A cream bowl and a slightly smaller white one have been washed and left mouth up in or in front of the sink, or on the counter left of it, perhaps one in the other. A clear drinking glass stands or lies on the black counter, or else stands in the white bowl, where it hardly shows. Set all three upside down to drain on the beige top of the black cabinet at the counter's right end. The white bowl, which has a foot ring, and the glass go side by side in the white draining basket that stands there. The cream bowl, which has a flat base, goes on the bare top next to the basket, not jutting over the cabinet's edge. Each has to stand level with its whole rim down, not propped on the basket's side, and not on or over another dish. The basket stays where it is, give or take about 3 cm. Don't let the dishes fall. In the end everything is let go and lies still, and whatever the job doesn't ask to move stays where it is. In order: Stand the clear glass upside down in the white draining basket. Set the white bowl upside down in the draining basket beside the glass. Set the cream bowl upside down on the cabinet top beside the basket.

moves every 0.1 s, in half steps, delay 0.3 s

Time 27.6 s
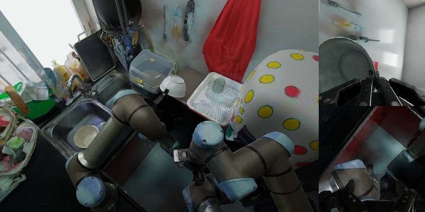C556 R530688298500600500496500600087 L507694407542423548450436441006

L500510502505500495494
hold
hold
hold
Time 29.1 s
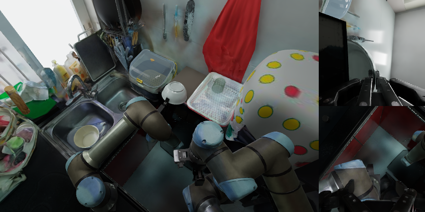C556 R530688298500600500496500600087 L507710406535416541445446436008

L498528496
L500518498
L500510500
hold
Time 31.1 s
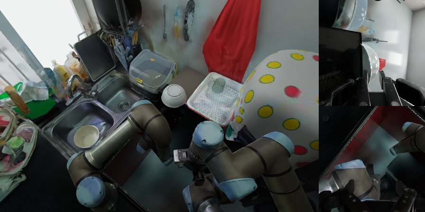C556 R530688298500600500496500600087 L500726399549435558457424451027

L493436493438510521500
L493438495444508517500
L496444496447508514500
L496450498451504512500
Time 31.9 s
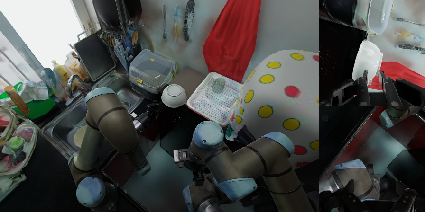C556 R530688298500600500496500600087 L498710396566505575483404521027

L502462518449486508500
L505464524444480506500
L505468528442476507500
L508470535438468507500
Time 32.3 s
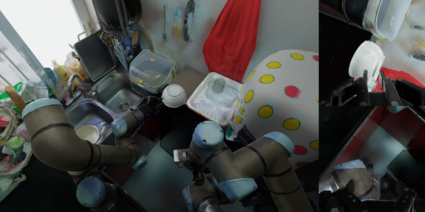C556 R530688298500600500496500600087 L498703398562533571487415551027

L511474541437464509500
L514476549435456510500
L514480551435454510500
L516484550435452510500
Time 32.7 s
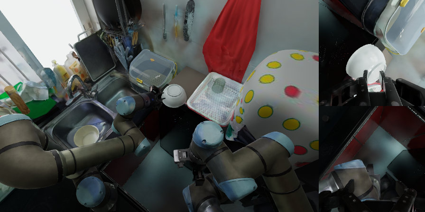C556 R530688298500600500496500600087 L500698404548562562480439576027

L516484550435452510500
L520490548435450510500
L520496548437450511500
L523512544443454515500
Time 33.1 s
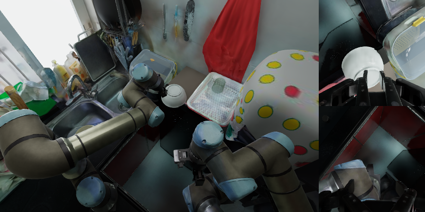C556 R530688298500600500496500600087 L502694413527587541459472587027

L523522540448456516500
L519524528461466515500
L514516520473476511500
L507508509489490505500
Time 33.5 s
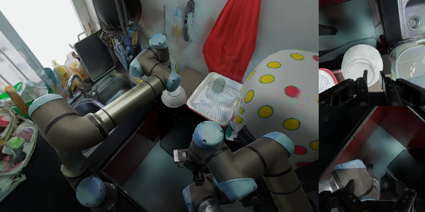C556 R530688298500600500496500600087 L506694421511599510434500575027

L502504504494496501500
hold
hold
hold
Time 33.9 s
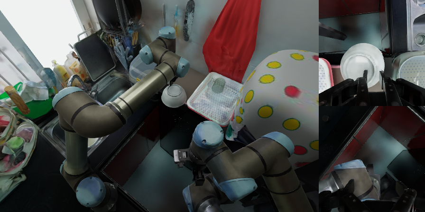C556 R530688298500600500496500600087 L509697425505600495424507565027

hold
L500510500502500500500
L500524498504500498500
L498534498506500497500
L498534496505500495500
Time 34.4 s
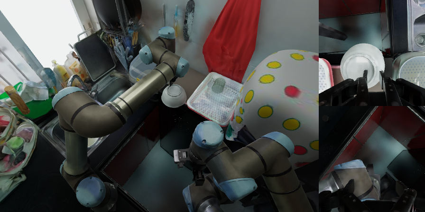C556 R530688298500600500496500600087 L509697425505600495424507565027

L500526498
L500518498
L500512500
L500514500
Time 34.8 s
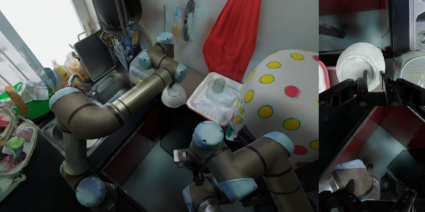C556 R530688298500600500496500600087 L508704424507600498424507565027

L500508500500500500473
L500504500500500500473
L500502498500500500474
L500500498498500502490
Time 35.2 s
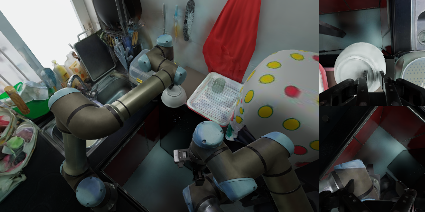C556 R530688298500600500496500600087 L508706424508600498424507565027

L500500500500500500492
L500500500500500500492
L502502500500500500492
L500500498
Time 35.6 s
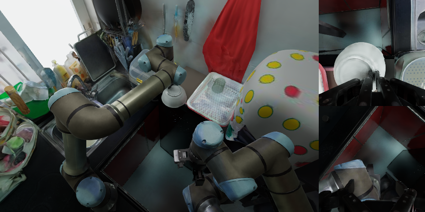C556 R530688298500600500496500600087 L508705424507600498424507565008

hold
hold
hold
L500484500498500500492
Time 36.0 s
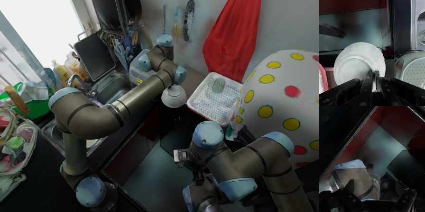C556 R530688298500600500496500600087 L508705424507600498424507565008

L500468500494500501492
L502436502494500501492
L502420500494500499492
L504402500
L506400499496500496492
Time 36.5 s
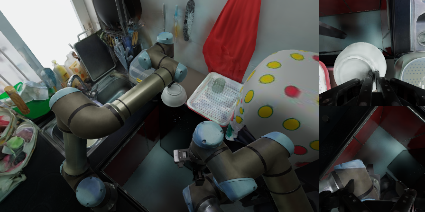C556 R530688298500600500496500600087 L508700424507600495424508565008

L537414492
L566430482496500496492
L597464473
L605486470498500496492
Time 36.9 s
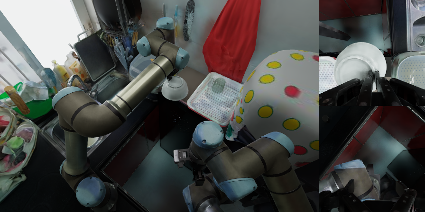C556 R530688298500600500496500600087 L510682424508599492424511564008

L613504467
L613502467
L613502467
L613502467500500498492
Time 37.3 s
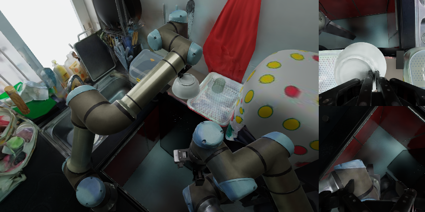C556 R530688298500600500496500600087 L526678419509599491425513564008

L613502467
L613502467498500496492
L599524470500500500492
L586546476
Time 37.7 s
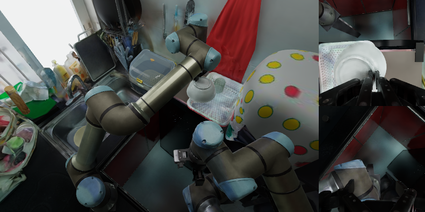C556 R530688298500600500496500600087 L549678412510599491425514564008

L551570486502500504492
L526580495504500504492
L504578500505500505492
L504564500504500504492
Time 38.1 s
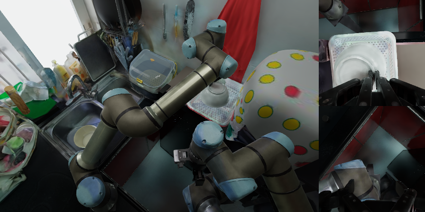C556 R530688298500600500496500600087 L564683407510599491425514564008

L502550500502500504492
L500542500
L500528500
L500522500
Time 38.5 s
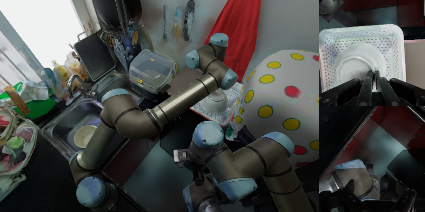C556 R530688298500600500496500600087 L566699407507600493424510565008

L500510500
hold
hold
hold
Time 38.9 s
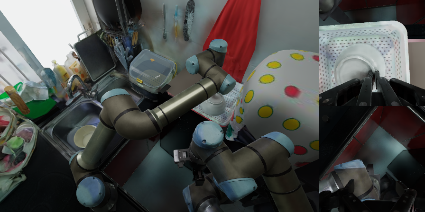C556 R530688298500600500496500600087 L566703407506600494424509565008

hold
L500500500502500500518
L500500500502500500518
L500500500500500500518
L502498500500500500507
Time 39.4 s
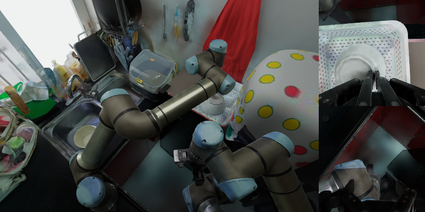C556 R530688298500600500496500600087 L565703407506600494424509565008

L502486500
L500476502
L494452497
L485440496
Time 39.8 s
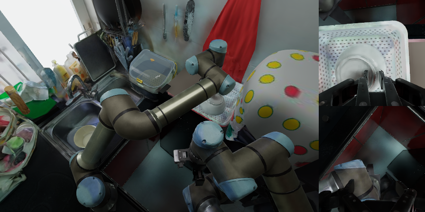C556 R530688298500600500496500600087 L565703407507600494424509565026

L469434492
L457434491
L458450489
L469464492
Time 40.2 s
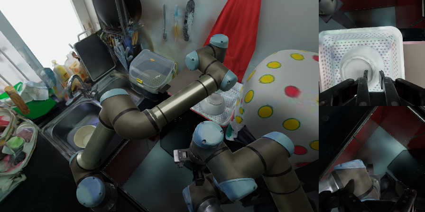C556 R530688298500600500496500600087 L564695406506600494424508565026

L485484496
L494494501
hold
hold
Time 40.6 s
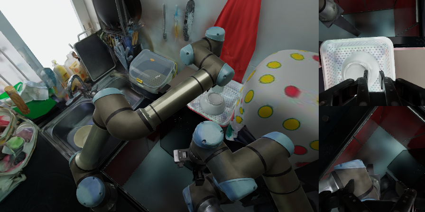C556 R530688298500600500496500600087 L557686404506600494424509565026

hold
L486498498
L471496493502502498500
L436492483507506495500
L411486478513508492500
L382482470517510492500
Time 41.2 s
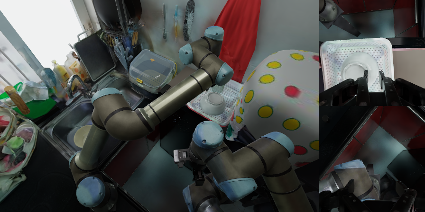C556 R530688298500600500496500600087 L556686404506600494424509565026

L369480467519512490500
L359484466519516492500
L360488470517518494500
L358500476514522498500
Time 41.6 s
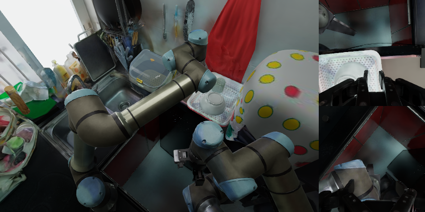C556 R530688298500600500496500600087 L539684400511599502428506569026

L357510480510526501500
L357522486509532505500
L360528490505536509500
L360538494504540514500
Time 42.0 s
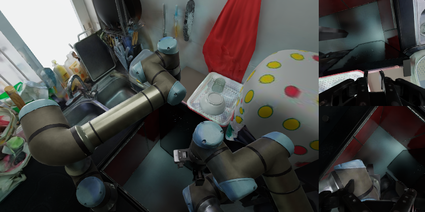C556 R530688298500600500496500600087 L509683394515598511439500580026

L361544498502542518500
L365550502500544520515
L367554503498546520515
L368556505496546521513
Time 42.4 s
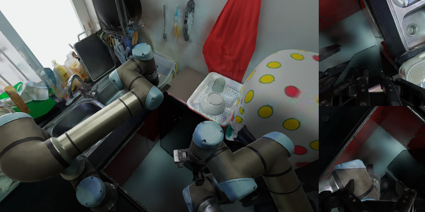C556 R530688298500600500496500600087 L483690393509599510461494592026

L366558506494548519500
L366558508492548519500
L366558506490548517500
L368558505487548514500
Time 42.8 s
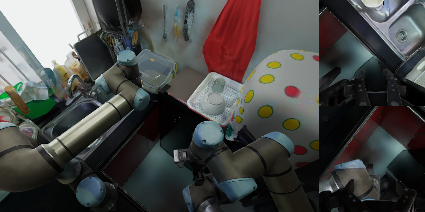C556 R530688298500600500496500600087 L459700394499600507491493599040

L368558505485548512500
L370560505483548510500
L370558505483548510500
L370560505481548508500
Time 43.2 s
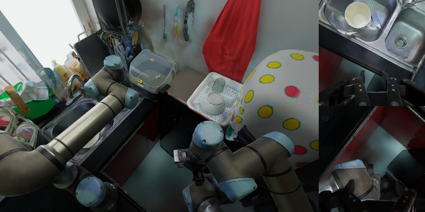C556 R530688298500600500496500600087 L434711395491600501522501597040

L368560505479548509500
L372566505477546509500
L374570505477546507500
L384584505477542507500
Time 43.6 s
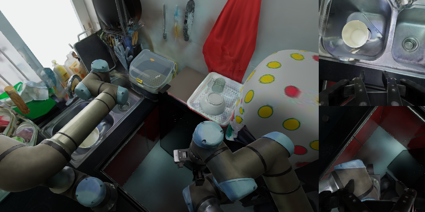C556 R530688298500600500496500600087 L410721396484599493551514585040

L390594505478540505500
L412612502482532504500
L426622501486526504500
L458636501492516503500
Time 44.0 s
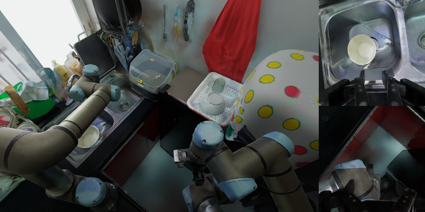C556 R530688298500600500496500600087 L390734397478596485569526567040

L478642501496508502500
L496636498
L498626498
L500594498
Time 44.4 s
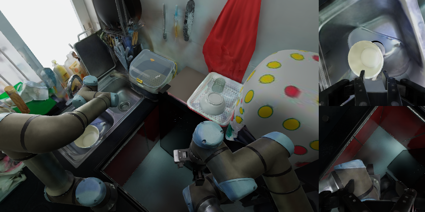C556 R530688298500600500496500600087 L378756398473595482578532554040

L500570498
L500532498
L500514498
hold
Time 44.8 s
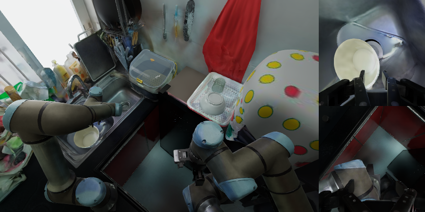C556 R530688298500600500496500600087 L378779398473594482578533554040

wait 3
L500514500500500500490
L500526500500500500490
L498552500500500500491
L498566498
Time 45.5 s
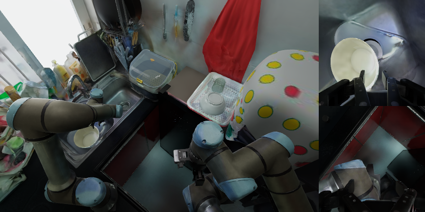C556 R530688298500600500496500600087 L378780397473594481578533554039

L493570495
L489562491
L487550491
L489540491
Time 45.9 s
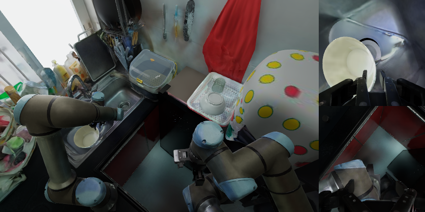C556 R530688298500600500496500600087 L378790397473594482578533554030

L493522495500500500470
L498510498500500500470
L500502500500500500472
L500502500498500500488
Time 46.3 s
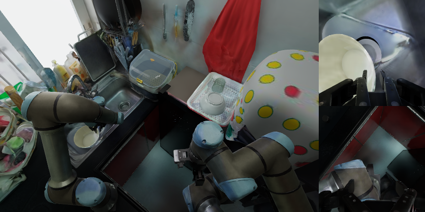C556 R530688298500600500496500600087 L376798396473594482578533554029

L500502500500500498492
L500502500500500498492
L500500500500500500492
hold
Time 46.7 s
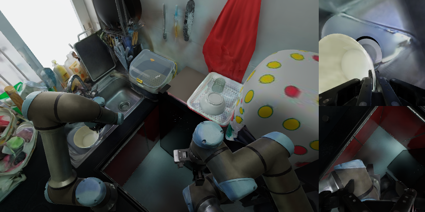C556 R530688298500600500496500600087 L376799396473594482578533554008

hold
hold
hold
L502482500
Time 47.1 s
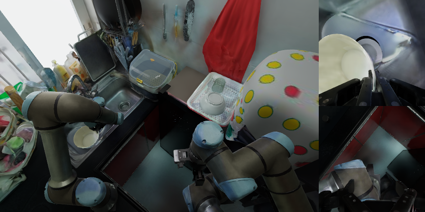C556 R530688298500600500496500600087 L375799396473594481578533554008

L502464500
L500422500
L500398500
L500368502
L500360502
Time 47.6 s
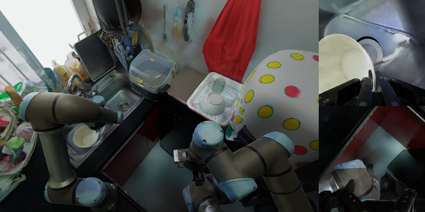C556 R530688298500600500496500600087 L376793396473594481578533553008

L500352502
L500352502
L512356501504498496492
L524356499507498493492
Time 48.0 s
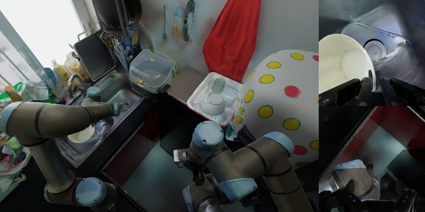C556 R530688298500600500496500600087 L376768396473594481578533554008

L552368496512494484492
L572378496516494480492
L598398493521490473492
L610410491525490471492
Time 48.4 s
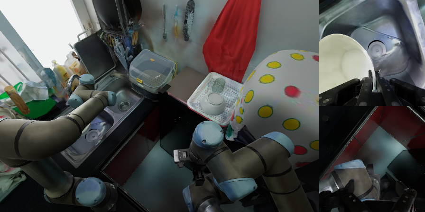C556 R530688298500600500496500600087 L379745396476596483578529555008

L618422490529488468492
L620426492528488466492
L620430494530490464492
L618432496532490462492
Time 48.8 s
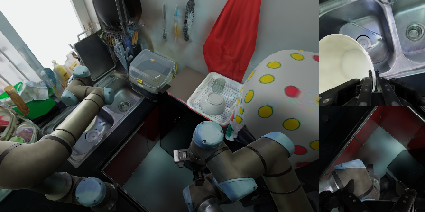C556 R530688298500600500496500600087 L399724394496600498577505563008

L617434498536492462492
L617434500538492461492
L613438503540494459492
L611438505540496459492
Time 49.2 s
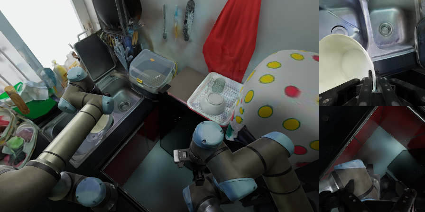C556 R530688298500600500496500600087 L421711393519596519570473566008

L607442506541496457492
L608442508543496457492
L604446508543496457492
L602448510545498458492
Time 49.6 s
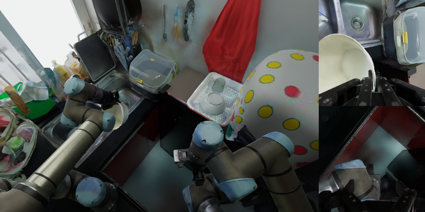C556 R530688298500600500496500600087 L442700395541580543557440557008

L598454511545498458492
L594460511545498458492
L588466512542498459492
L582472513542498461492
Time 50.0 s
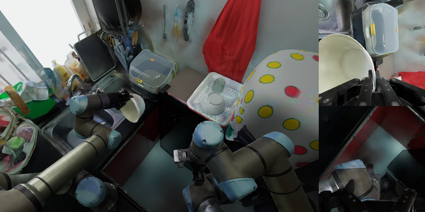C556 R530688298500600500496500600087 L459691396557555561538416539008

L576478513542498461492
L574482514542498461492
L570490514542498461492
L568492516542498461492
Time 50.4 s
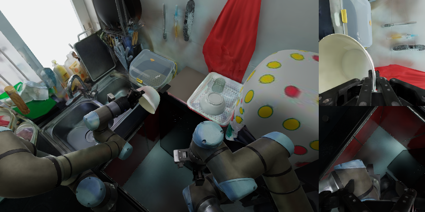C556 R530688298500600500496500600087 L475685399566519573513402513008

L566498516546498460492
L567498518547498458492
L567506518549498458492
L562512517549498458492
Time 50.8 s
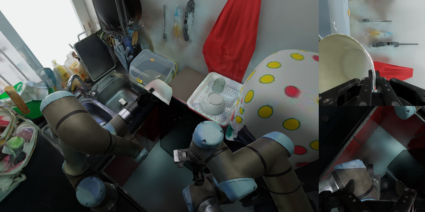C556 R530688298500600500496500600087 L490682402564477573485403483008

L552534514546498460492
L544550513542498463492
L529570511536500468492
L521578510533500472492
